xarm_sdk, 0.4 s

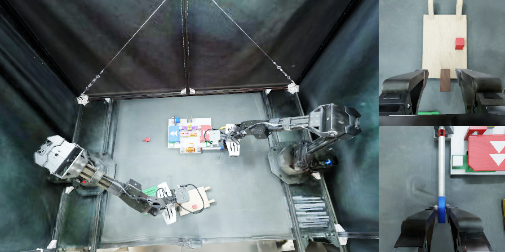R 86 -166 39, 0 25 -97, 100 -3 0, 11. L -156 65 75, 12 -48 -87, -97 -25 0, 39. Camera -269 8 1036, 44 -1 -90, -5 -100 -2
right.set_servo_cartesian([85.7, -166.4, 39.4, -179.8, -14.5, 88.0])
right.set_gripper_position(140)
left.set_servo_cartesian([-156.5, 64.5, 74.7, 179.9, -29.9, -75.3])
left.set_gripper_position(509)

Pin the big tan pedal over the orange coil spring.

right.set_servo_cartesian([85.6, -166.3, 39.4, -179.8, -14.6, 88.0])
right.set_gripper_position(0)
left.set_servo_cartesian([-161.1, 66.5, 66.8, 179.9, -30.0, -75.2])
left.set_gripper_position(521)
